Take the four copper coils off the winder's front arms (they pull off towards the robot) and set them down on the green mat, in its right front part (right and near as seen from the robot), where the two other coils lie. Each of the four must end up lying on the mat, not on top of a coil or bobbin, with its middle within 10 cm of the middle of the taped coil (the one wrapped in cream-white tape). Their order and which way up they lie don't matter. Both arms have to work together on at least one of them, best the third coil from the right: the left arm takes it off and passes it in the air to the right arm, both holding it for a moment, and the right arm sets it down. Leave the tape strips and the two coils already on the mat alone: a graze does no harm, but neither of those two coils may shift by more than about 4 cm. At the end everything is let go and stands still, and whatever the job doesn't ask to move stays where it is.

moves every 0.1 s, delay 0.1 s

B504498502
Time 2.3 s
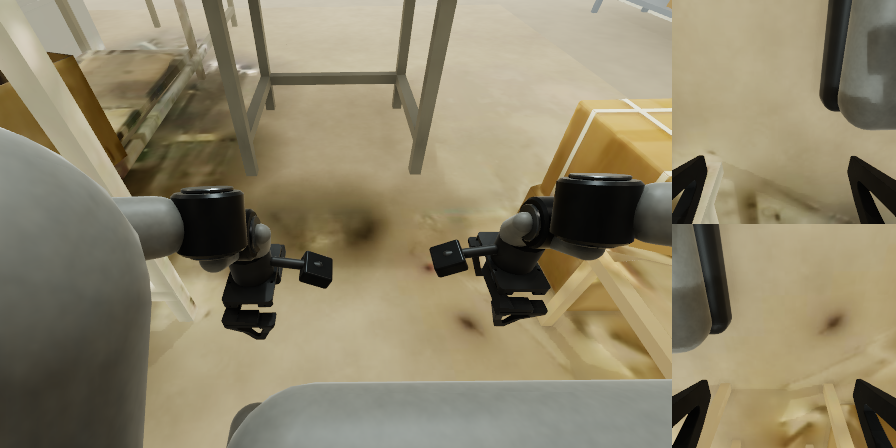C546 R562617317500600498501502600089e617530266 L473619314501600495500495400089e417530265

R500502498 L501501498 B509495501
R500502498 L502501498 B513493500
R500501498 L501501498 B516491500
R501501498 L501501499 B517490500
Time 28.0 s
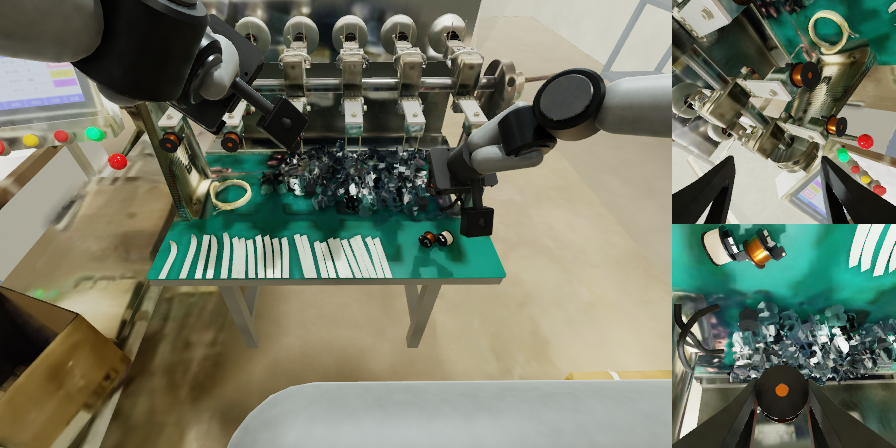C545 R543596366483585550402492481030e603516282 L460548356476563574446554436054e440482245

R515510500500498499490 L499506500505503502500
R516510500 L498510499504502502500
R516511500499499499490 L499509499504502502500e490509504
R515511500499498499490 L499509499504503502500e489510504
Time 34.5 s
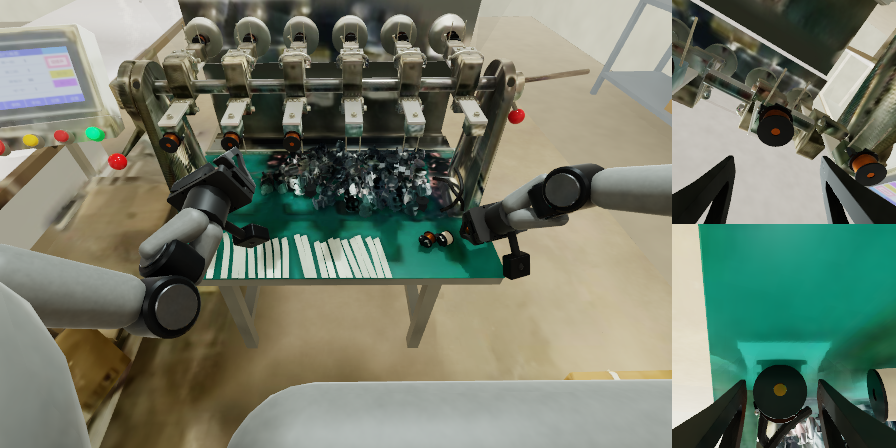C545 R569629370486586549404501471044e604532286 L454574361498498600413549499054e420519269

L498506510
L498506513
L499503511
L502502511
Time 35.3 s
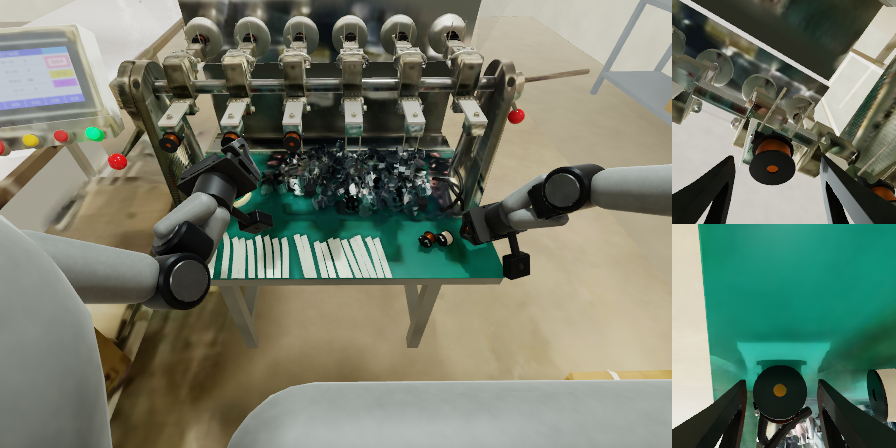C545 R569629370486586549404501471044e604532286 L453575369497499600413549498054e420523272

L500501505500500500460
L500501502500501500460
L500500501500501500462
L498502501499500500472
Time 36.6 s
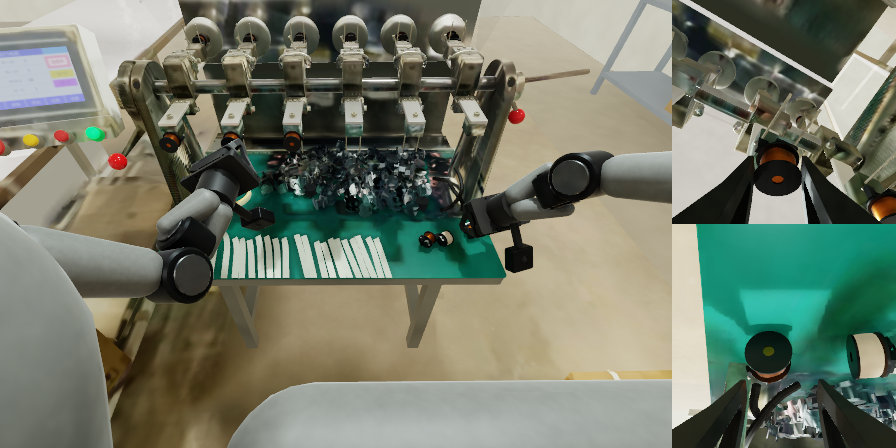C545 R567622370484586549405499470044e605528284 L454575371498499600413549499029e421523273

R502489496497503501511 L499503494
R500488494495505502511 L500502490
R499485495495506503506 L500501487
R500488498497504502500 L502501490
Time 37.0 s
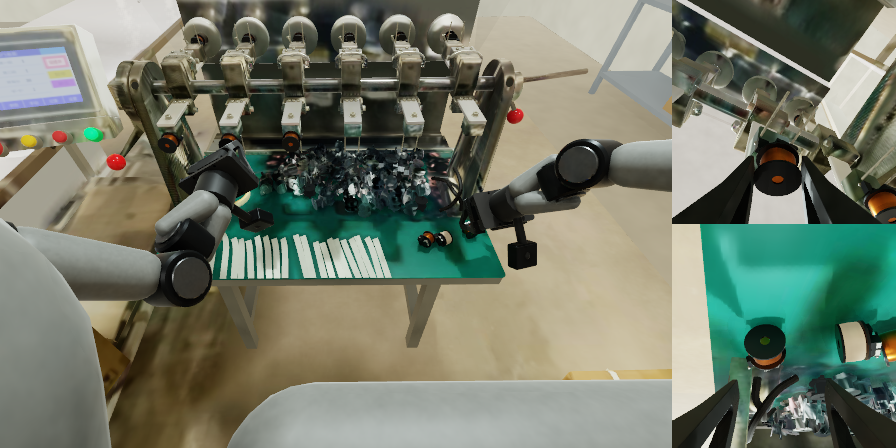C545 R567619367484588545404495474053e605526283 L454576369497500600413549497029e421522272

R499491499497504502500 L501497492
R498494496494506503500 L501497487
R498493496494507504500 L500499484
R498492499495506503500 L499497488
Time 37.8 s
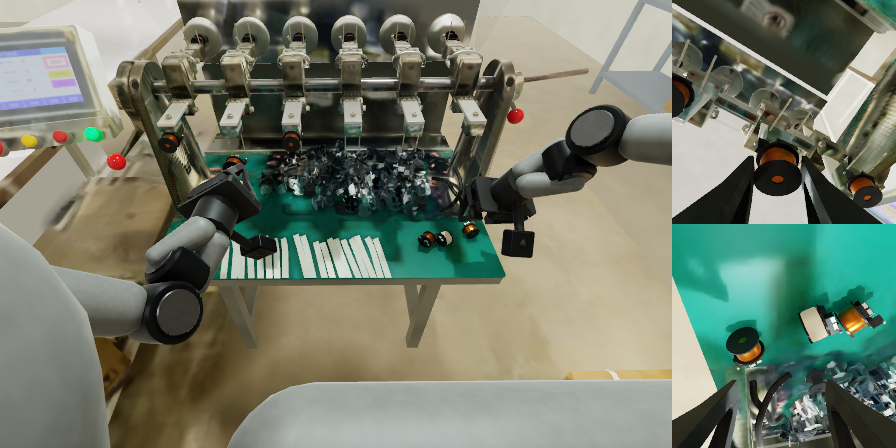C545 R564613364479592533402480493054e605523283 L457579358502505600414551499029e419520267

R493492495492508505500 L510502496494506495490
R493491496493507504500 L511502496494506496490
R493491497493507505500 L509503496493506496490
R493491496492507505500 L511501497494507495490
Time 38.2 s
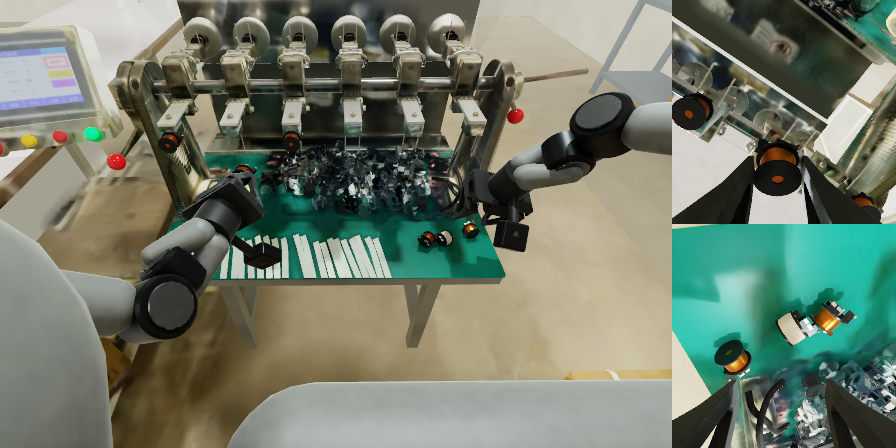C545 R561610362475594525404473506054e604522283 L461582356511515598417556501029e417518264

R494492496493507505500 L510499498495506495490
R492491496493507505500 L511502497494506495490
R492491495492508505500 L512502496494506495490
R493491496493507505500 L511501497494506496490
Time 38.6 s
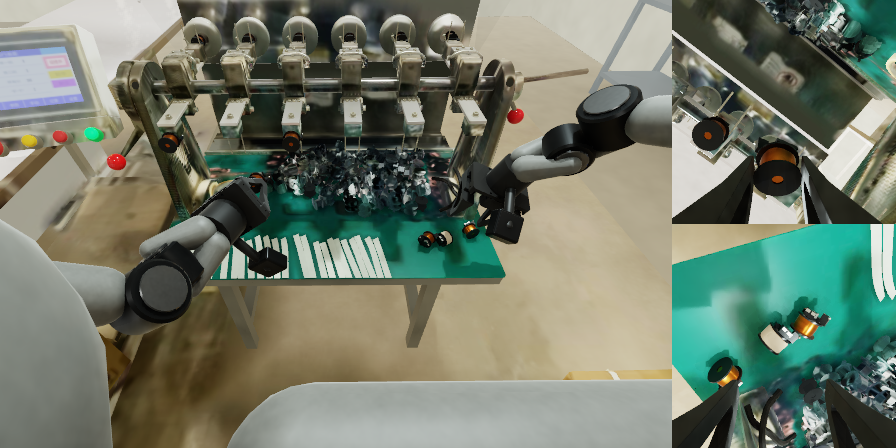C545 R557608359470594517408467521054e604522284 L466584354521525595421562502029e417517261

R493491495493507505500 L512501497494506496490
R493492494492507505500 L512500498494506495490
R494492495492507505500 L512501497494506495490
R495493495492508505500 L512500498494506495490
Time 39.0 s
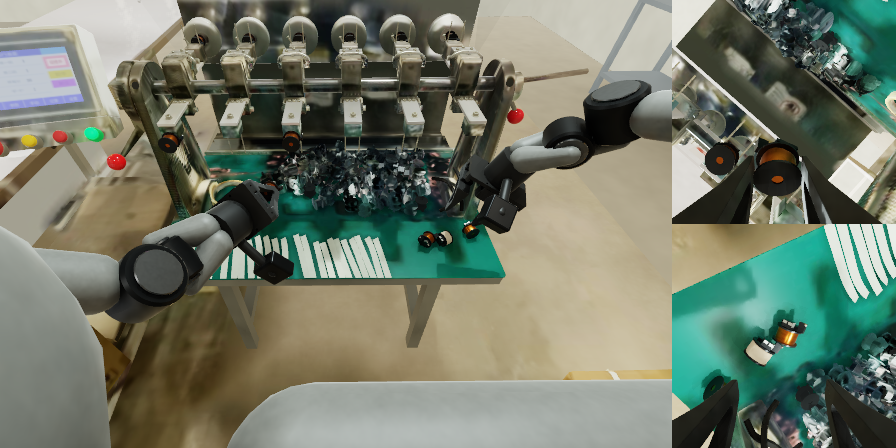C545 R554605358464592511414462534054e604521284 L471587352531533589425566501029e417515259

R493492495492508505500 L513501498494507495490
R494493495493507505500 L512500499495507495490
R495493495492507505500 L512502499494506495490
R495494494491508505500 L512502500493506495490e497505501
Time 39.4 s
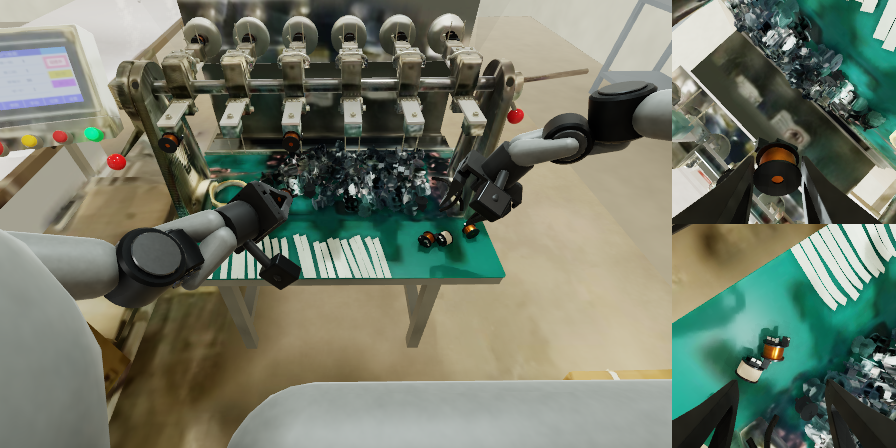C545 R550601356456590504422459547054e604521284 L477589350542540581430571501029e417515259

R496495496492508505500 L512502500494506495490e497506501
R496495495492507505500 L510507497493505495490
R496495495492508505500 L512511495490506495490
R497497495492508504500 L511505500493506495490
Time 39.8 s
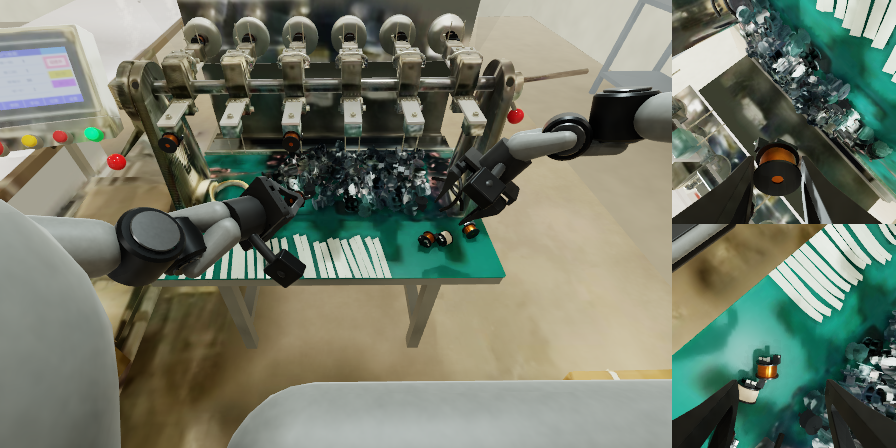C545 R546599354449586499431459560054e604521283 L481590350551545573434575500029e416516260

R496497495492508505500 L514501502494506494490
R494496495491508506500 L515505499492507494490
R495497494492507505500 L514504499493506495490
R494499494492507505500 L514503501494506495490
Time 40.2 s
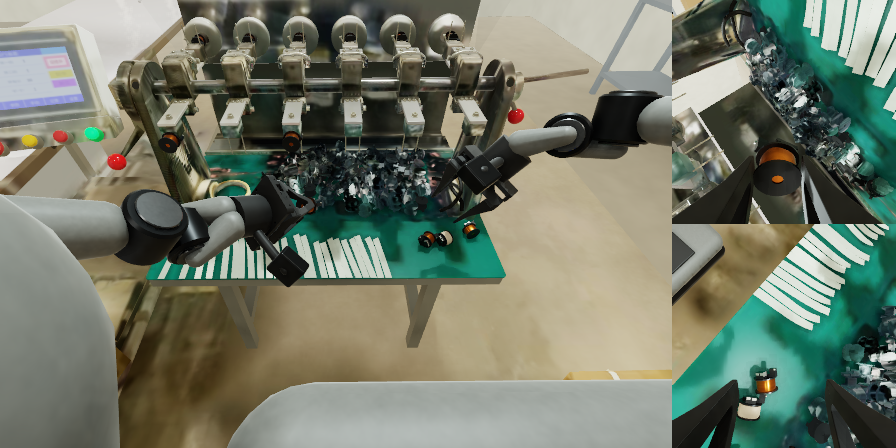C545 R544597354442582497442461572054e604521283 L486592349561549563439579497029e417518264

R492499493491507506500 L515504501493507494490e499514510
R492498494491507505500 L514504501493506494490e498515509
R492499494491507505500 L512508499492505495490
R491499495491508506500 L513509498491506495490
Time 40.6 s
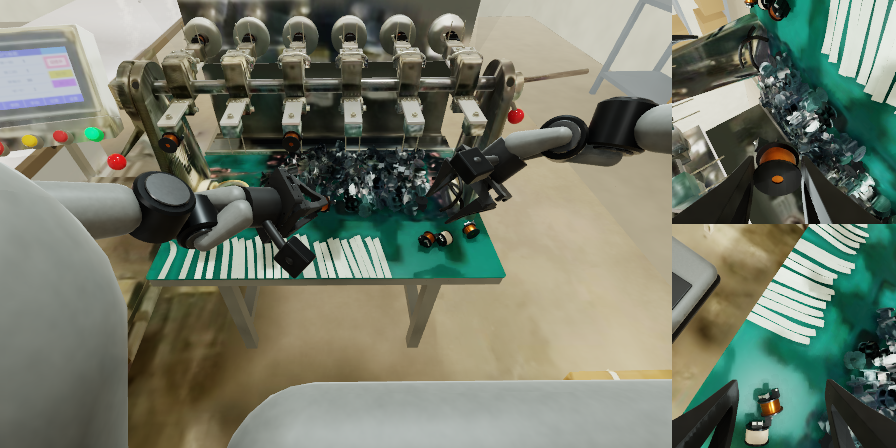C545 R540595352435576495453466581054e605521282 L492593350570550552444583495029e417521268

R491500495491507506500 L514505502492506495490
R491501495491507505500 L515502504493506495490
R490501496491507505500 L515505502492506495490
R489501496492507506500 L515505501493506495490e503519512
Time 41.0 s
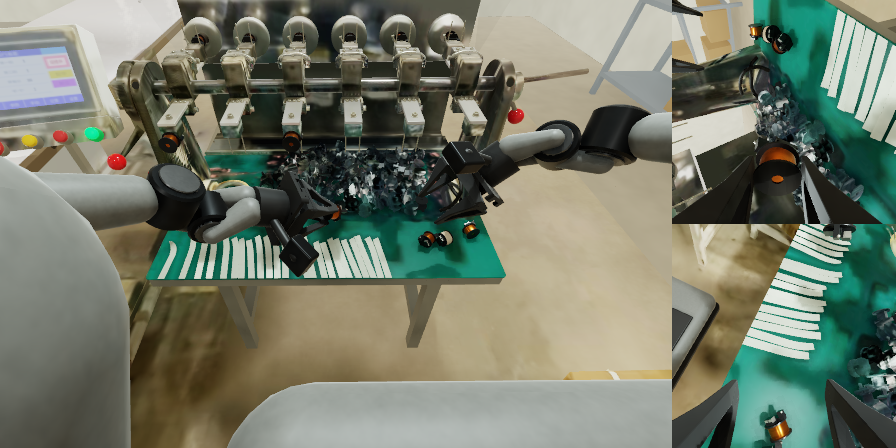C545 R536595352429570494465473590054e605522282 L497596350577551539449585490029e418526273

R489502497492507506500 L514504501493506495490e502520511
R490503497493506506500 L512506500493505496490
R491502498494506505500 L511506501493504496490
R492502498494505504500 L512502502495504496490
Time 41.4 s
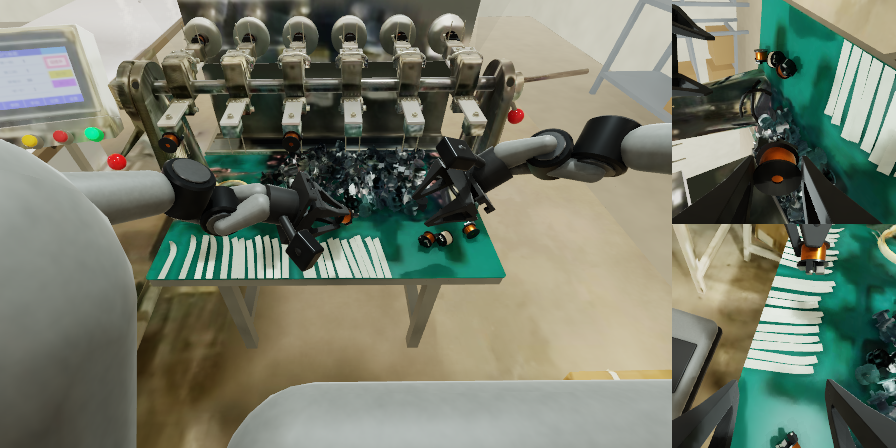C545 R533596351423564494476480595054e605524282 L502598350582550527452587486029e420532278

R492501499494504504500 L511501503496503496490
R492501499495504504500 L509501501495503496490
R492501499496504504500 L508502502495503497490
R492500499496504504500 L508501503497503497490e503514506
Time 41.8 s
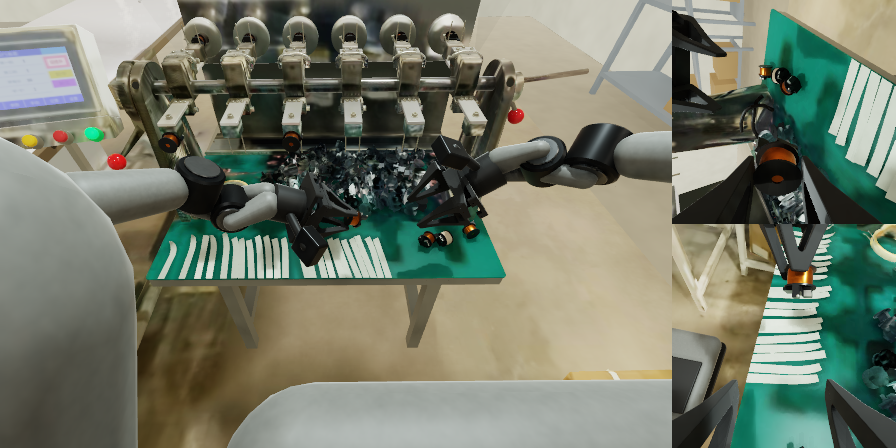C545 R530596351420560495483486598054e605525283 L505599350585548519455587482029e422535282

R493501499496503503500 L508500502497502497490e502514504
R493501498496502503500 L507503499496502498490
R494500498497502503500 L505502500497502498490
R495500499498502502500 L505500502498501498490
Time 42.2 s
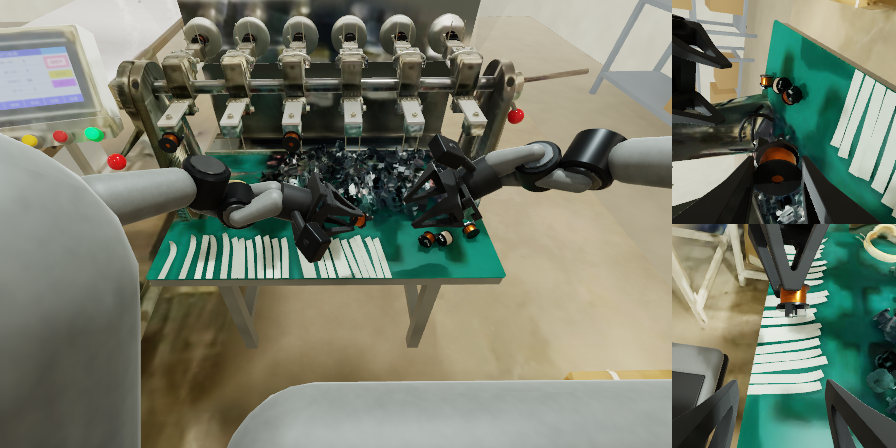C545 R528597351418557496488490599054e605526283 L507600350587547514456588480029e424539284

R495500499498502502500 L505499503498501497490
R494500499497502503500 L506500502497502497490
R493500499496502503500 L506500501497502497490
R493500499497503503500 L507499501498502498490
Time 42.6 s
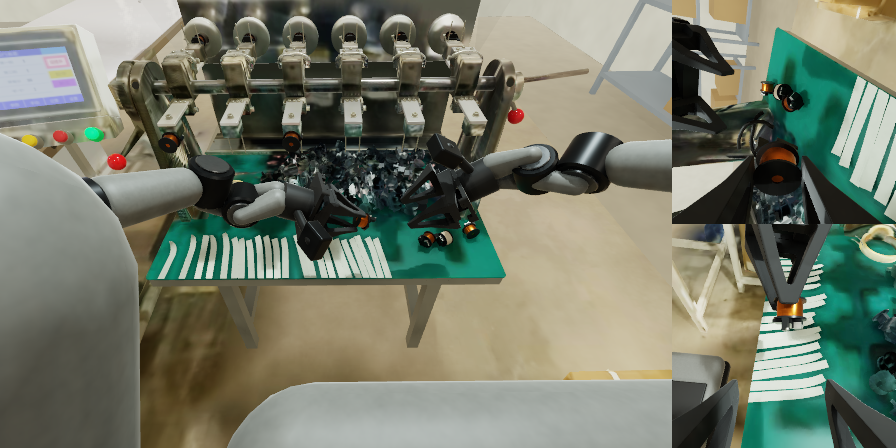C545 R527597351416555497492493599054e605527283 L509601350589545510457588478029e425541286

R494500499497503503500 L506499502498502498490
R495500499497502503500 L506499503497502497490
R495501499497502502500 L506500502497501497490
R494500499497502503500 L506500501497501498490
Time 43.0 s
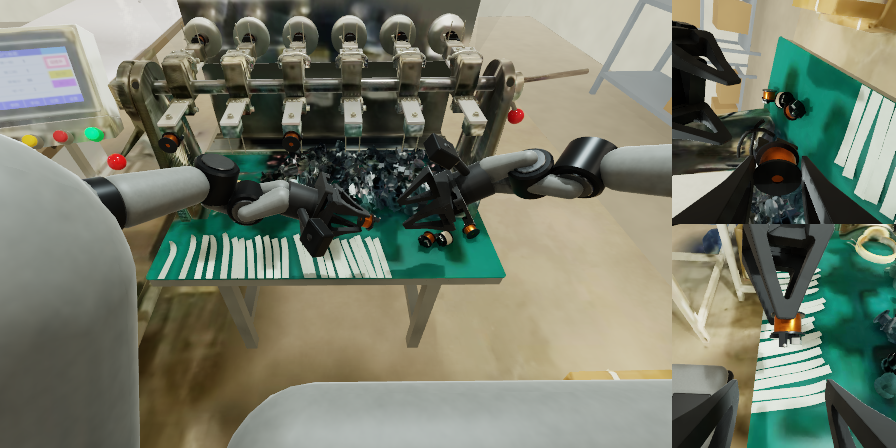C545 R525597351415552498496497600054e605528284 L511601351590544505458588477029e428543288

R495499499498501502500 L504499501
R497500498 L502498503
R498499499 L502498502
R498498499 L501498502
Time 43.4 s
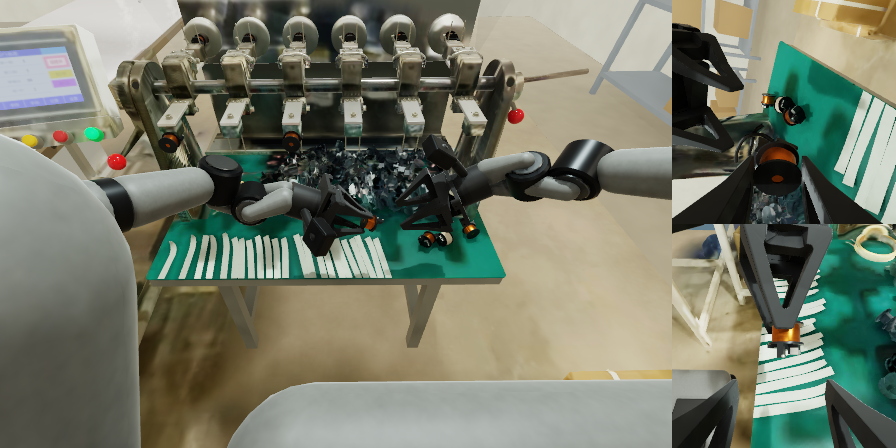C545 R525598351414551498497499600054e605528284 L512602350590543503459588476029e429544289

R498498499 L501498502
R498498499 L501498502
R498498499 L501498502
R498498499 L501498502
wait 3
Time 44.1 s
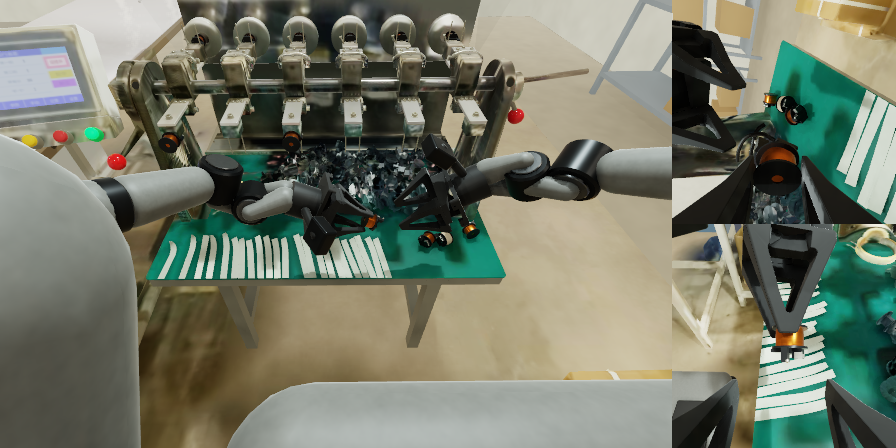C545 R524597351414551498497499600054e605529284 L512601351590543504459588475029e429544289

hold
R492507502
R485513504
R486512502
R489511502
R491510504
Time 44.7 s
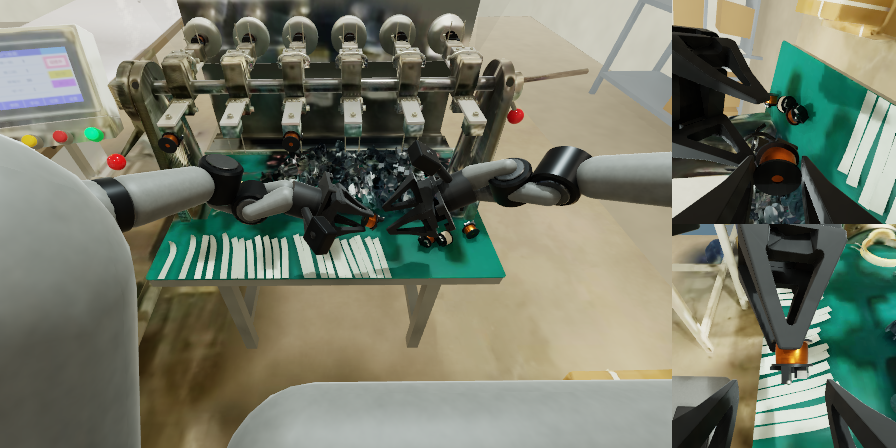C545 R519600351413550497496500600054e603531287 L512601351590543504459588475029e429544289

R490510503
R492507500
R495506501
R496506502
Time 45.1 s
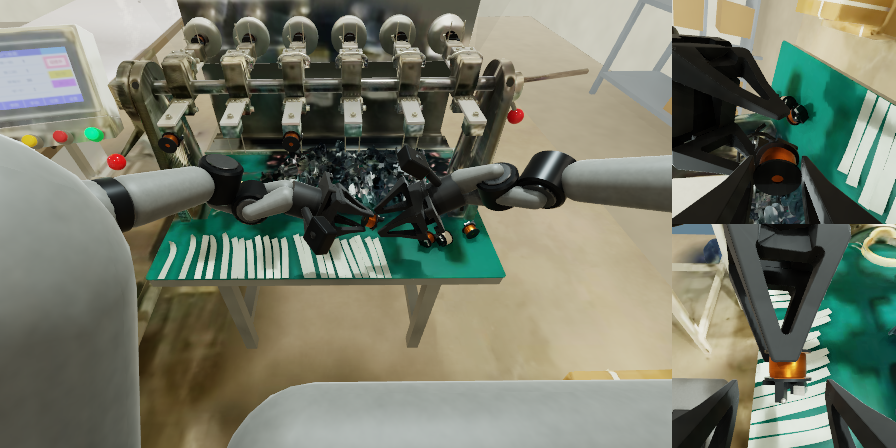C545 R515602351413550497497500600054e601533288 L512601351590543504459588475029e429544289

R495506501
R495505501
R496505501
R496506501
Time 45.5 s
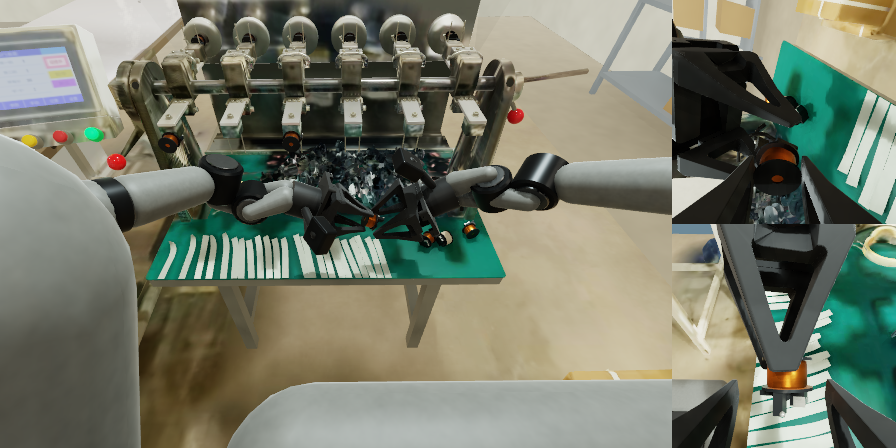C545 R514604351413550497497500600054e600534289 L512601351590543504459588475029e429544289

R496506501
R498504501
R500503501501500500460
R501503502501501500460
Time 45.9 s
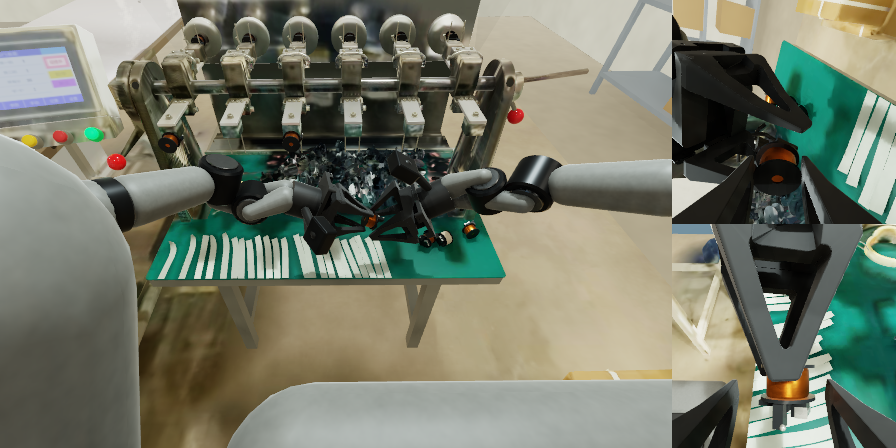C545 R512605351413550497497500600046e600535290 L512601351590543504459588475029e429544289

R501503502500501500462
R501502500500500500472
R500502500500500500472
R500502500500500500472
